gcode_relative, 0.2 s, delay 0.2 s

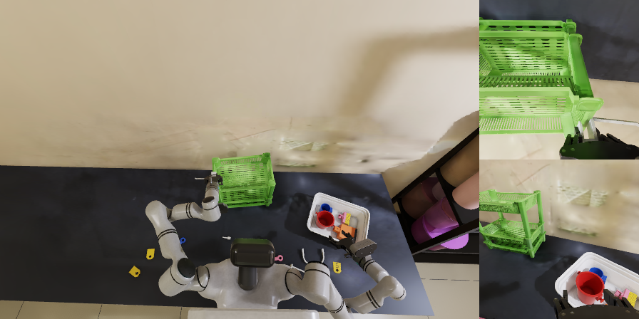R 228 -427 232, 75 29 -60, 38 -93 2, 64. L 486 171 323, 78 9 -62, -12 99 -1, 23. Camera -126 14 1422, 54 2 -84, 3 -100 -1

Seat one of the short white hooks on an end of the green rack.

T2 G91 G1 X0.3 Y-0.3 Z-2.0 A0.0 B0.0 C0.0 S0.0
